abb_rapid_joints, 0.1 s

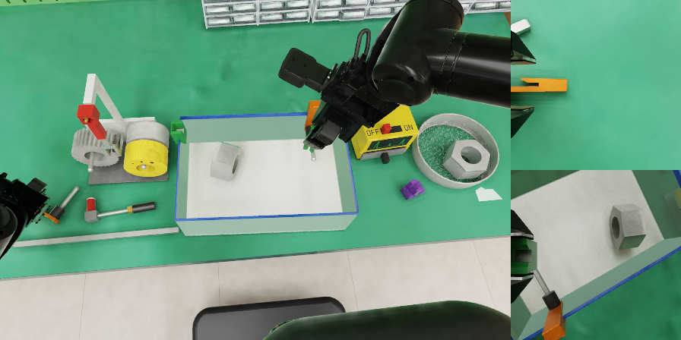R joints -98 -31 112 -88 -92 55 6, 513 -101 210, 15 24 -96, 85 -53 0, 34. L joints -50 66 -83 -78 135 -1 54, 477 546 68, 27 42 -86, 84 -54 0, 43. Camera 151 58 862, 41 -4 -91, -10 -99 0
T_ROB_R: MoveAbsJ [-98.4,-30.7,111.9,-87.9,-91.8,55.4,6.5], vmax, fine, tool0;
T_ROB_R: g_MoveTo 33.6;
T_ROB_L: MoveAbsJ [-49.5,65.8,-82.6,-77.8,134.6,-0.8,53.7], vmax, fine, tool0;
T_ROB_L: g_MoveTo 42.8;

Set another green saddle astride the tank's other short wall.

T_ROB_R: MoveAbsJ [-99.0,-31.3,116.0,-86.1,-77.7,50.1,21.8], vmax, fine, tool0;
T_ROB_R: g_MoveTo 0.0;
T_ROB_L: g_MoveTo 43.6;
